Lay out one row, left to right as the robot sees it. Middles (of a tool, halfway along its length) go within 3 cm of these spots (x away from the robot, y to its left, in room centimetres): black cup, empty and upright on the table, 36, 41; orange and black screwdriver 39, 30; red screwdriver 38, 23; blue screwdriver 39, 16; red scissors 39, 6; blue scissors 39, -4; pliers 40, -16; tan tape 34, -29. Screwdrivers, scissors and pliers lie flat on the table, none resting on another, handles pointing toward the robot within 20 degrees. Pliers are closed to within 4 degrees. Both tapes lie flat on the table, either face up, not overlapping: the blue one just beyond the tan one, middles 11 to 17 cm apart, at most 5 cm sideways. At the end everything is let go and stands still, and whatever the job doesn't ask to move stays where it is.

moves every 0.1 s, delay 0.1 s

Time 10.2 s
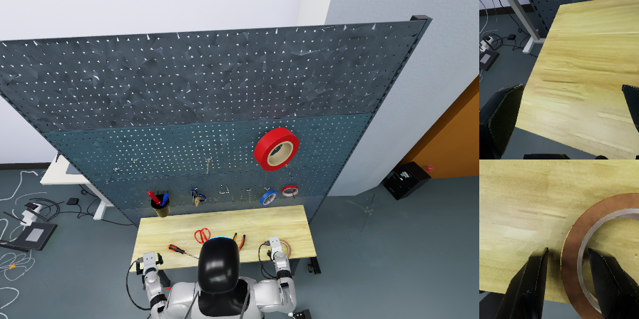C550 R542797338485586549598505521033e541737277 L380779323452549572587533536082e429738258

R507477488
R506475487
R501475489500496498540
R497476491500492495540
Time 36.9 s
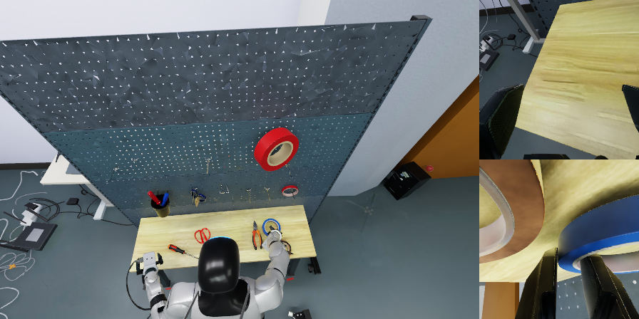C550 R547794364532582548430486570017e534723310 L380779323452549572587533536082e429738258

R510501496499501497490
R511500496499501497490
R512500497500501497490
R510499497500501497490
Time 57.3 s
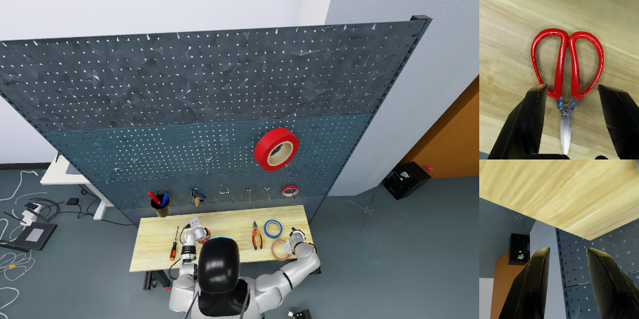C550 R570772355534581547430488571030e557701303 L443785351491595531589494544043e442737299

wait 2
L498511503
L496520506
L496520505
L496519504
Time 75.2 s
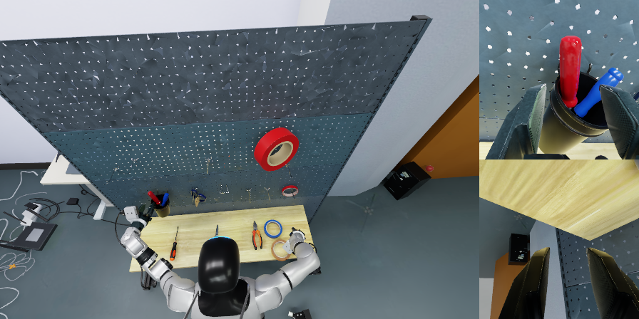C550 R570772355534581547431488571030e557701303 L390722366508521597596474498044e419724297

L500496499500501503500
L501498499
hold
hold
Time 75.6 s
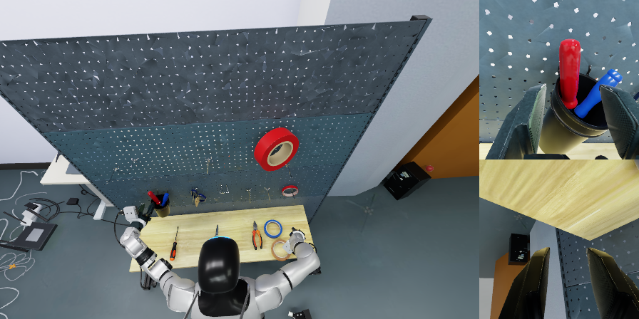C550 R570772355534581547431488571030e557701303 L389721366508521598597475497044e418724297

hold
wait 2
L500501507504499498500
L500502514507498496500
L499503519507498496500
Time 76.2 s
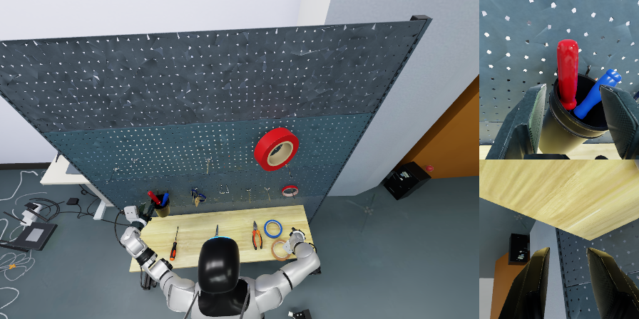C550 R570772355534581547431488571030e557701303 L390721367508519598597475497044e419724297

L499503518504498497500
L500503516502499498500
L501504514
L502505511
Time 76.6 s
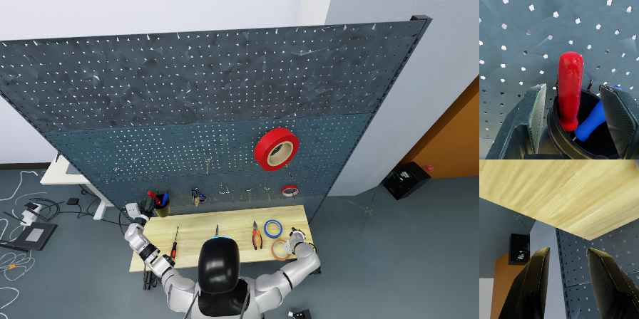C550 R570772355534581547431488571030e557701303 L390722373507512599596472497044e421723301

L501504510
L500502509
L501503510
L500502509
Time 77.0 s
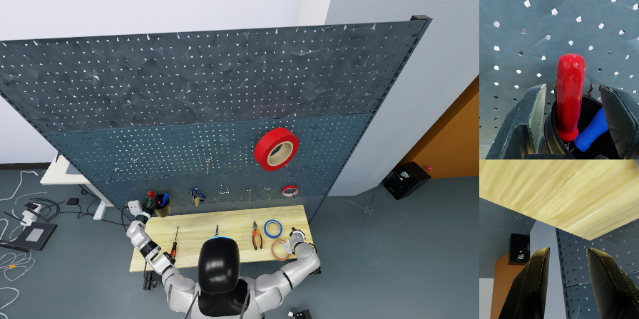C550 R570772355534581547431488571030e557701303 L390723376508512599596471496044e421722302

L500501507500499500460
L500501504500499500460
L500501502500499500471
L501500502499500500479
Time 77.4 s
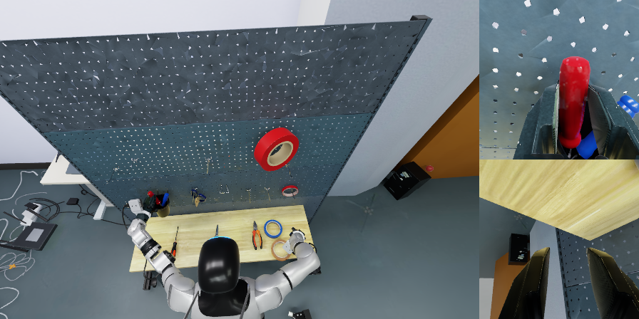C550 R570772355534581547431488571030e557701303 L390723378507512599596472497023e421721303

L501500502499500500479
L501501502499500500479
hold
hold
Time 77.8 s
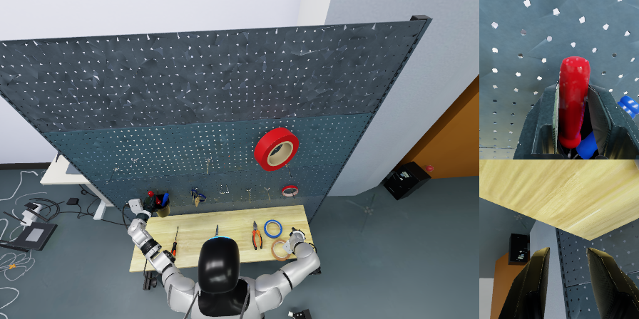C550 R570772355534581547431488571030e557701303 L390723378507513599596471497023e421720304

hold
hold
L499489499501500502490
L498478498502500503490
L500462495505499508490
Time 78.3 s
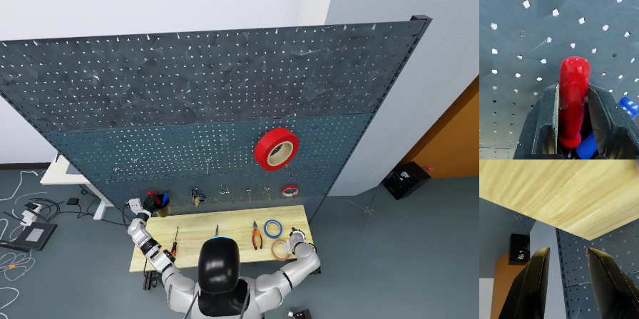C550 R570772355534581547431488571030e557701303 L390722378507513599596472497023e421720304

L501451491508498511490
L508447487509498514490
L512447484510498514490
L517448480510498515490
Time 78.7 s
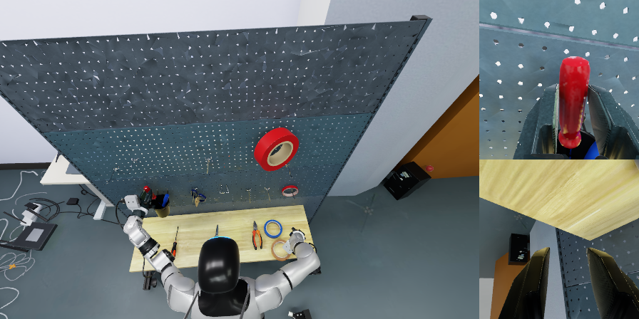C550 R570772355534581547431488571030e557701303 L391706376504505600599485497023e420719304

L520451479509498514490
L520463473507498511490
L517473469505499508490
L513481471504499506490
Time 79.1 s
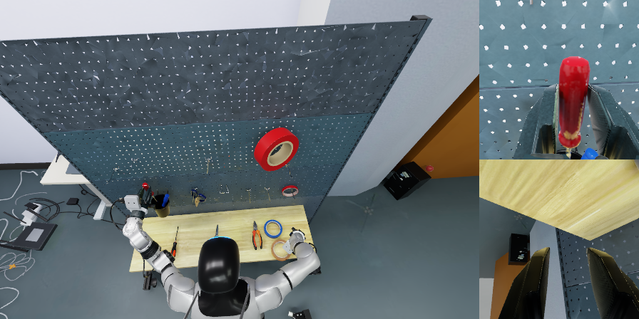C550 R570772355534581547431488571030e557701303 L397690368502495600600501499023e420720303

L511493468501500505490
L510503464499500505490
L508508461498500506490
L507514472496500511490
